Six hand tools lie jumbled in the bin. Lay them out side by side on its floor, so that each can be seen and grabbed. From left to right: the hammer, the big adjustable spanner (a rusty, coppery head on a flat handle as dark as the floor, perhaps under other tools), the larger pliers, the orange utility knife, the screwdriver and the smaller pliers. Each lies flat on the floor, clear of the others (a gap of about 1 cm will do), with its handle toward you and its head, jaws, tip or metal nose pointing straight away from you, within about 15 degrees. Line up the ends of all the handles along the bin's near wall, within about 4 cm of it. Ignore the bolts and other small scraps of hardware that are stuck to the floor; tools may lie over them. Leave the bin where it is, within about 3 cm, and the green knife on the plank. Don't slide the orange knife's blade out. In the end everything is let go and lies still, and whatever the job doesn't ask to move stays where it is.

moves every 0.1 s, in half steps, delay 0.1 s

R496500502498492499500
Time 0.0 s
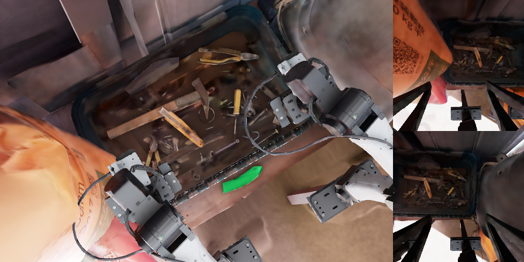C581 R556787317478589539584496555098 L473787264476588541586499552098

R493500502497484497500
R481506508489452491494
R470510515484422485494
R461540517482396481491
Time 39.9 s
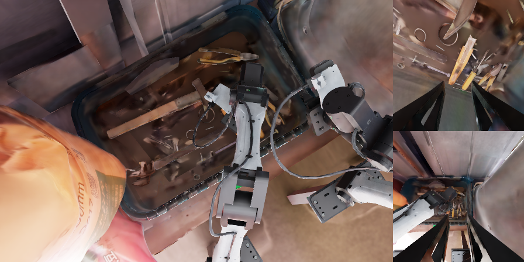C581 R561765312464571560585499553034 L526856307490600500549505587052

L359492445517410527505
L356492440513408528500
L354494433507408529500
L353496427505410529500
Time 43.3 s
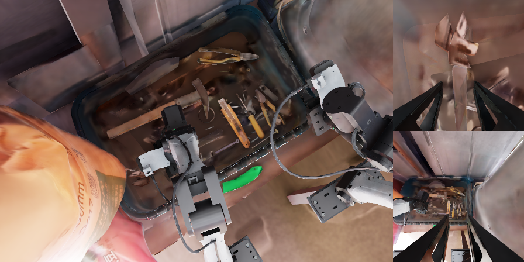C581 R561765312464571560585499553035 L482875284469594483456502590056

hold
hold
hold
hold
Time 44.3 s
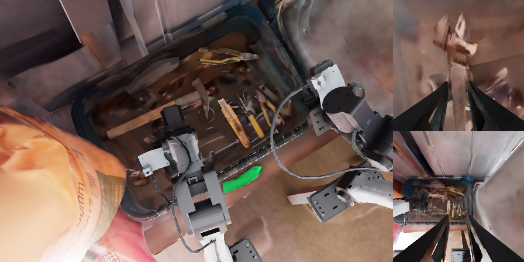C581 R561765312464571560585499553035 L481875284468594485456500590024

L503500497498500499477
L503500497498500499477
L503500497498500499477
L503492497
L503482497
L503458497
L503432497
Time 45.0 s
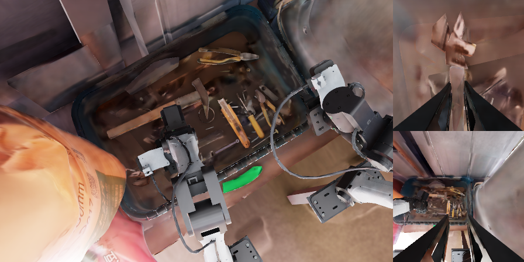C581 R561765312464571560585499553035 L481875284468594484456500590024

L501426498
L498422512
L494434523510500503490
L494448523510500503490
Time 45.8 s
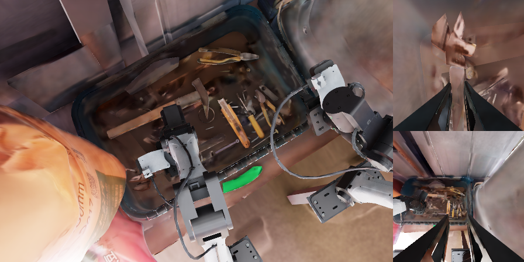C581 R561765312464571560585499553035 L482869281470593479456506590024

L493466525512500504490
L496476517509500502490
L499490507
hold
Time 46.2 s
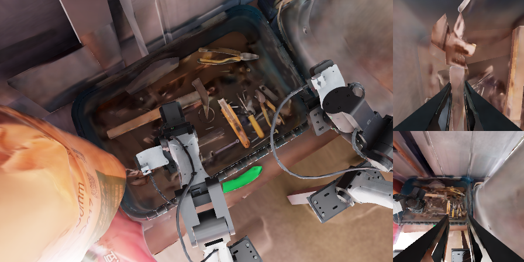C581 R561765312464571560585499553035 L481865284468594484456500590024

L503504497
L501504498
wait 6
L496498502500510500490
L492492504500518500490
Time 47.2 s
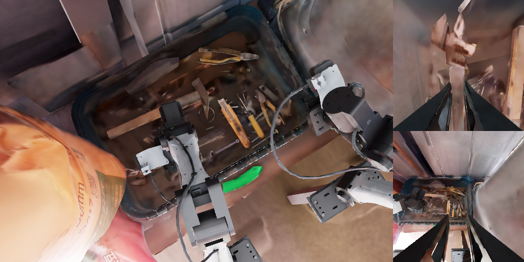C581 R561765312464571560585499553035 L481865284469594484456501590024

L496486527500552500490
L501482550502582501490
L533490580504596501490
L563502603504600501490
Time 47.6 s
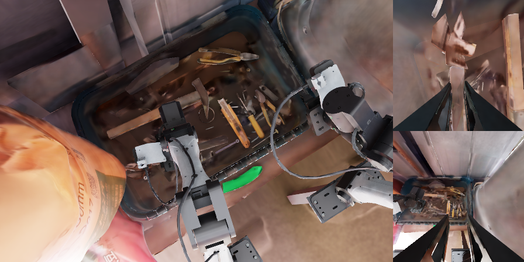C581 R561765312464571560585499553035 L481863287467594492483503599024

L560534587504576501490
L541560561504548501490
L511570534504522501490
L494570513502508501490
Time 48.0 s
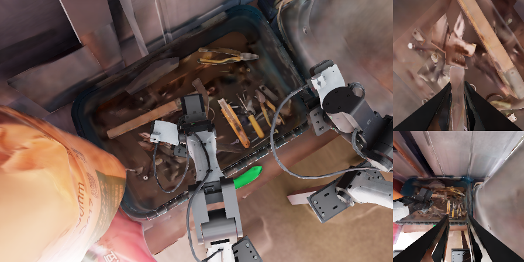C581 R561765312464571560585499553035 L490868297466594504516502599024

L495550509
L494534513
L494522513
L495520509
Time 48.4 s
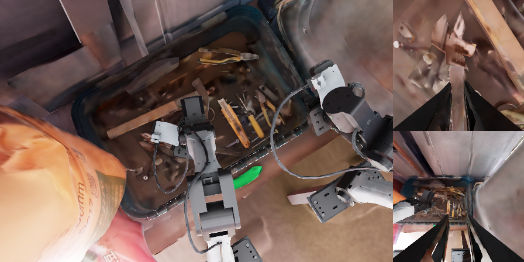C581 R561765312464571560585499553035 L490872297466594504518502598024

L496520505
L496520502
L497520500
L497520500
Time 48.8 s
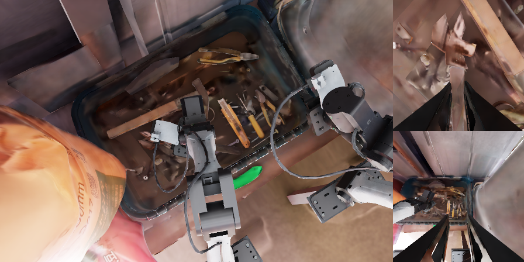C581 R561765312464571560585499553035 L490873298466594505518501598024

L497518500
L499510502
L499502504
L499498504
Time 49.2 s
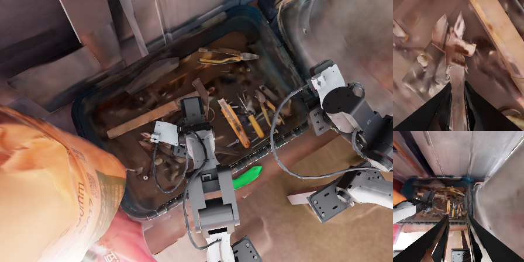C581 R561765312464571560585499553035 L490875298466594504518502598024

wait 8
L499500504502500501518
L500500503502500501518
L500500503502500501516
L501500496
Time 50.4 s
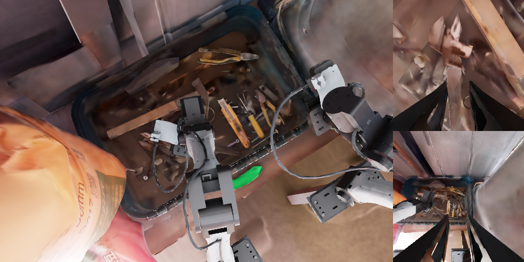C581 R561765312464571560585499553035 L490875300466594507518499598040

L502500491
L502500488
L500490490
L500478490
L501438493
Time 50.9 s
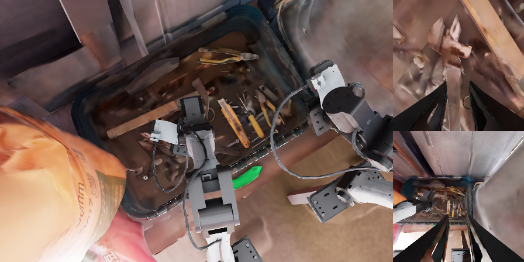C581 R561765312464571560585499553035 L490875298466594506518500598040

L501396498
L500378510501520498500
L499382514501538498500
L503430515494574495506
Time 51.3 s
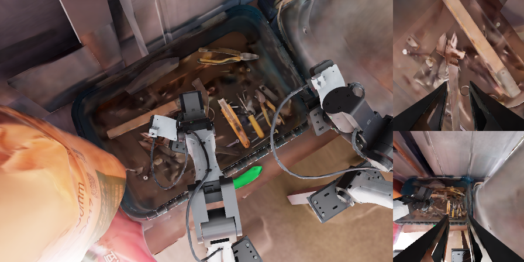C581 R561765312464571560585499553035 L489859302465593511524498597040

L506470518489600491506
L510494529488622490507
L513496541492634488500
L516494554494640488506
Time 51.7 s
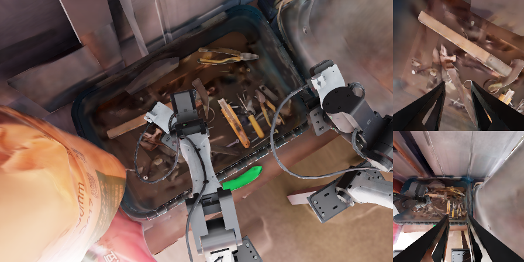C581 R561765312464571560585499553035 L487856302476596517567504575049

L518492564496644489505
L518498564495646491507
L523508552492648491500
L524512540489648491506
